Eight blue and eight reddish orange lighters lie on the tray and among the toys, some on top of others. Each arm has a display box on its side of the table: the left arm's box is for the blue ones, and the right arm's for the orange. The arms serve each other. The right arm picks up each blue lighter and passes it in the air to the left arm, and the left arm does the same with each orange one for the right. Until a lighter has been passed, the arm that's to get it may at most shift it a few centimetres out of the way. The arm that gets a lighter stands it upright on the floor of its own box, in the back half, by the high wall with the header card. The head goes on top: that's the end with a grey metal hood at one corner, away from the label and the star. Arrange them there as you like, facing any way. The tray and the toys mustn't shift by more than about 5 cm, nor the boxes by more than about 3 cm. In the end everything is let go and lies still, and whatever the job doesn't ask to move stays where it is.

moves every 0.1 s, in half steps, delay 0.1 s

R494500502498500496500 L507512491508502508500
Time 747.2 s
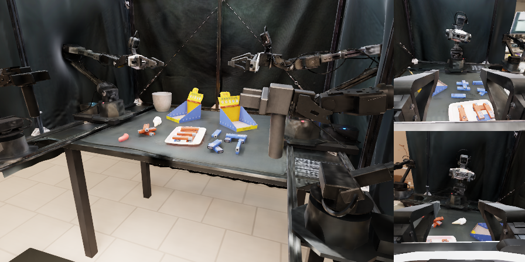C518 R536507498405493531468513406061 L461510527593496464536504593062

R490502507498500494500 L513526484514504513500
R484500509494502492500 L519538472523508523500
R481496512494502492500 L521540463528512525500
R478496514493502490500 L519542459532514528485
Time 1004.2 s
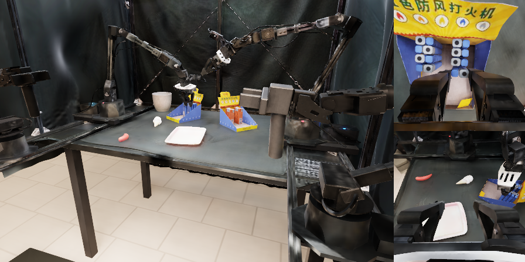C518 R509520510422557527466499406045 L492570568527594520434503575024

L502508504
L501504502
hold
hold
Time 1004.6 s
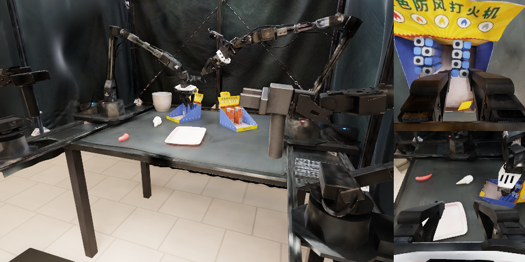C518 R509520510422557527466499406045 L492571569527594520434502575024

L500500500503500501514
L501500502503500501513
L499500498501500502510
hold
L503498497
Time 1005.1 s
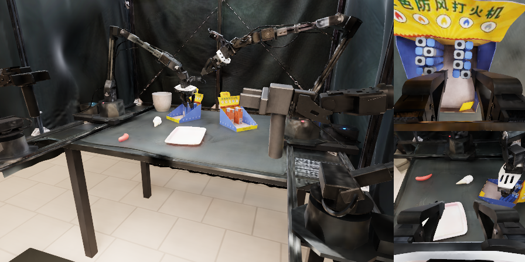C518 R509520510422557527466499406045 L492571569526594521434501575035

L503498497
L500478496
L497458493
L488426481498500496511
L481400471499502494512
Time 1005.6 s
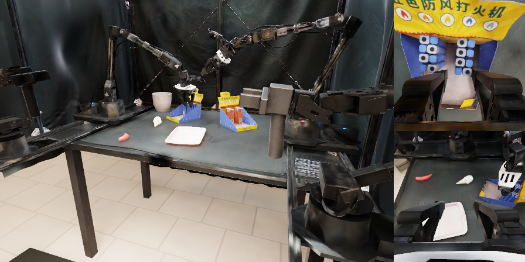C518 R509520510422557527466499406045 L490569569524595521432500574037

L471384463500504496507
L462380458
L457390462
L456402464
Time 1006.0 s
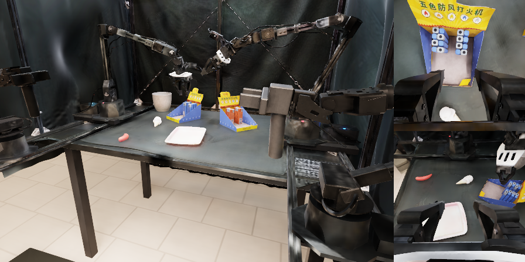C518 R509520510422557527466499406045 L484549562525595521433501574045

L473438479
L489468490
L498488496
L501488497
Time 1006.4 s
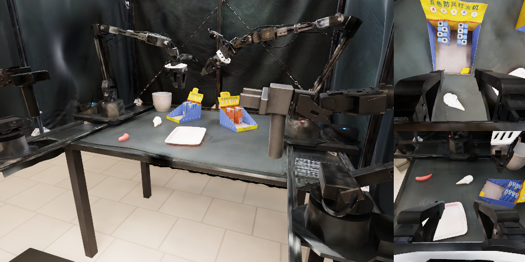C518 R509520510422557527466499406045 L480543560525595521434501575045

L503490497
L503490497
L503492497
L501496497
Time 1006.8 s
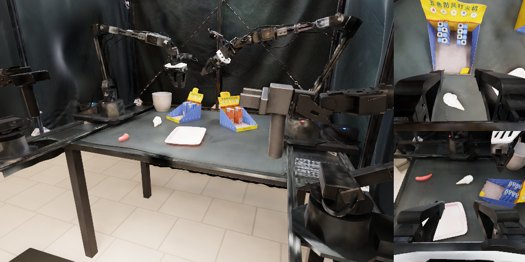C518 R509520510422557527466499406045 L480542560525594521434501575045

hold
hold
hold
hold
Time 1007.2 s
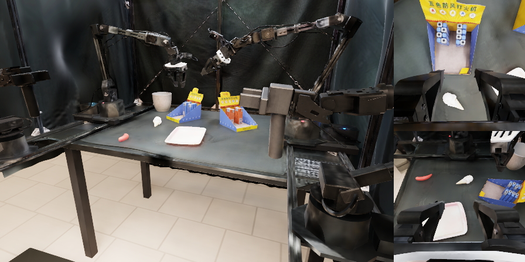C518 R509520510422557527466499406045 L480541560526594521434502575045

hold
hold
hold
hold
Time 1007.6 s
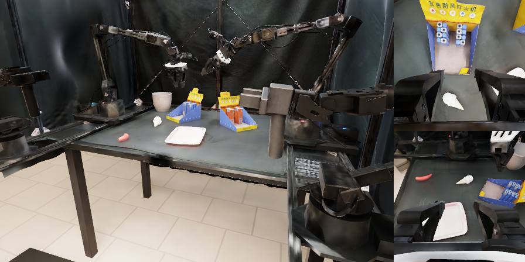C518 R509520510422557527466499406045 L480541560526594521434502575045

hold
hold
hold
hold
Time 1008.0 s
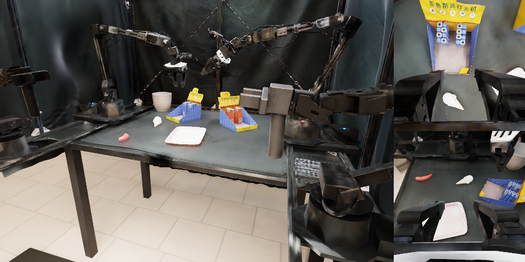C518 R509520510422557527466499406045 L480541560526594521434502575045

hold
hold
hold
hold
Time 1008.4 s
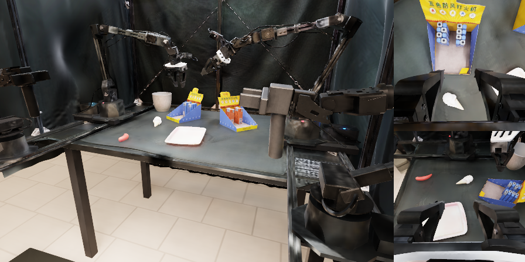C518 R509520510422557527466499406045 L480541560526594521434502575045

done
